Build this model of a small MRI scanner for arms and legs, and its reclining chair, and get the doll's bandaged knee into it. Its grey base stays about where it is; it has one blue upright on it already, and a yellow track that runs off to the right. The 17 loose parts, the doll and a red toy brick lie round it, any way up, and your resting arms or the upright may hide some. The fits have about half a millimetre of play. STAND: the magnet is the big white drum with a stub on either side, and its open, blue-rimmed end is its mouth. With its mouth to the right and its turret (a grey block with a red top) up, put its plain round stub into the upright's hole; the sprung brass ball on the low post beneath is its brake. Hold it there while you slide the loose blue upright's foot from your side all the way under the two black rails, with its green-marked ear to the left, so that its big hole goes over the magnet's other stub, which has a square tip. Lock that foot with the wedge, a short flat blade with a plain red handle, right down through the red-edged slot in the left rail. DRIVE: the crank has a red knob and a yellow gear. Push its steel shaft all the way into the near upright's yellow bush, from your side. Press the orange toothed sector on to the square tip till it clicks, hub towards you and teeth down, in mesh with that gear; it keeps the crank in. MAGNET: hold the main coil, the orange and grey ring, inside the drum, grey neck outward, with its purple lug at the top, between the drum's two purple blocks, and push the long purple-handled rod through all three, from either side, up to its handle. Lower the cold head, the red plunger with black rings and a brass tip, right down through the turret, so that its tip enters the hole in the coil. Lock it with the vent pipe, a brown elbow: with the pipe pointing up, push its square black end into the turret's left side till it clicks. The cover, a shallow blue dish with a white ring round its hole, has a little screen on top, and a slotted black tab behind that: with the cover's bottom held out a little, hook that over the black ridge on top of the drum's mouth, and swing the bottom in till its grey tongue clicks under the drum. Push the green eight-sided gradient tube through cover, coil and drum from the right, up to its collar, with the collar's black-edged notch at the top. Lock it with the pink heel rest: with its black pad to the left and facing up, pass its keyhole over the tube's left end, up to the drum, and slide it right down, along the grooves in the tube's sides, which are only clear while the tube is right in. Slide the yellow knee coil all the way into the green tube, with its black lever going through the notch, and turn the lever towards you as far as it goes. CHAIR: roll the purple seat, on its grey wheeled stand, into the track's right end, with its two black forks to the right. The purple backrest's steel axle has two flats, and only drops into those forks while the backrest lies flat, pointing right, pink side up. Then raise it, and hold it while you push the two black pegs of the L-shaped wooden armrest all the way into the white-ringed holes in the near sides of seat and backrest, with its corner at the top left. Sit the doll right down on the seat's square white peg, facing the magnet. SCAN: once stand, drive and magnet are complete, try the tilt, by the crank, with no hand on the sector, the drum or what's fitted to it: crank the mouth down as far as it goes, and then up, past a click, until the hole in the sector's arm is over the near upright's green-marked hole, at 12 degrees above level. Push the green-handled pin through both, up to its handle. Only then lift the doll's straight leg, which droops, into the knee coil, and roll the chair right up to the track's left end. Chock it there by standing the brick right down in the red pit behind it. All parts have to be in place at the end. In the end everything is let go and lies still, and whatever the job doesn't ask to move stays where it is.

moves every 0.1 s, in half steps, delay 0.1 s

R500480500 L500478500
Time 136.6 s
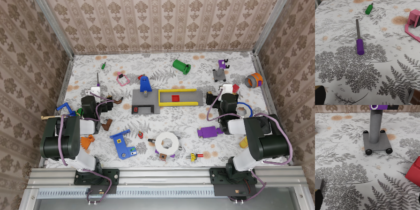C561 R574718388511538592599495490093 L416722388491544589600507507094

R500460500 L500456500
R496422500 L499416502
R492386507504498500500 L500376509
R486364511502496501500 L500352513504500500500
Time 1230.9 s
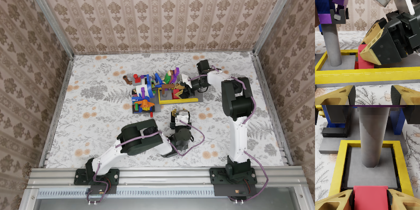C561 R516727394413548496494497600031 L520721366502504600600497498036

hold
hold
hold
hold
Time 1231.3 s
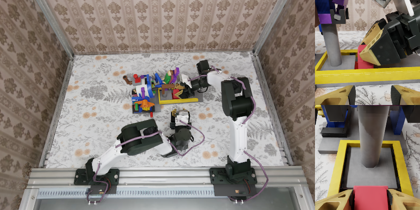C561 R515727395412548496494497600031 L520721366502504600600497498036

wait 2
R499500502
R497502501
R497506501
R497508501
R499512502
R502514501
R502514501
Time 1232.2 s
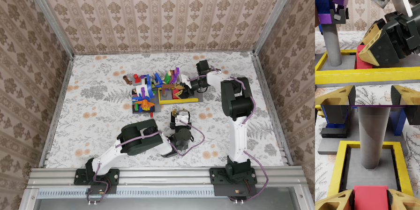C561 R515727395412548496494496600031 L520721366502504600600497498035

R502512501
R502508501
R502508501
R502506501
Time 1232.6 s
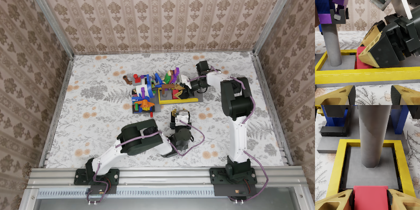C561 R515728394412548496494496600031 L520721366502504600600497498035

R502506501
R502506501
R502506501
hold
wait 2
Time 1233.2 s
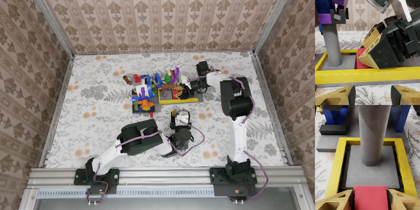C561 R515729394412548496494497600031 L520721366502504600600497498035

hold
R502500501500500500514
R502500501500500500508
R500500500500500500507
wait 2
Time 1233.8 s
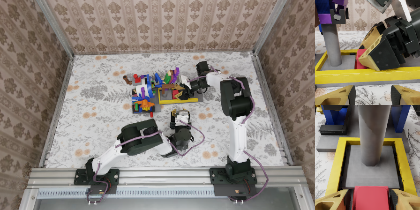C561 R515729394412548496494497600039 L520721366502504600600497498035

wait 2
R510496502
R520490505
R524486505
R529482505
R531476506
